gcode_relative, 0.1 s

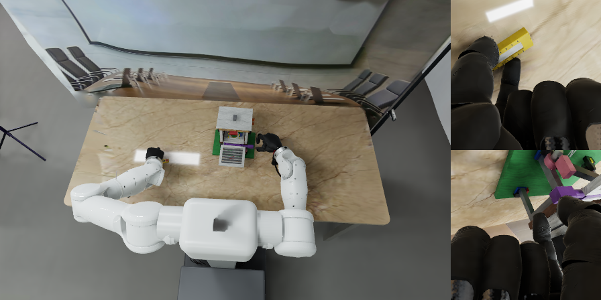R 497 -149 123, 9 86 -50, -99 12 2, 20, tips 10 -130 186, 12 -161 187, -3 -130 114, 11 -124 105, 25 -126 96. L 439 365 6, 2 -1 -100, 93 37 2, 16, tips -10 143 198, -11 157 185, -25 138 99, -4 131 97, 12 130 94. Camera -166 -34 1308, 47 3 -88, 5 -100 -1

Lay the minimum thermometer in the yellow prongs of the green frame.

T1 G91 G1 X0.0 Y0.0 Z0.0 A0.0 B0.0 C0.0 S22.8
T2 G91 G1 X0.0 Y0.0 Z0.0 A0.0 B0.0 C0.0 S19.9
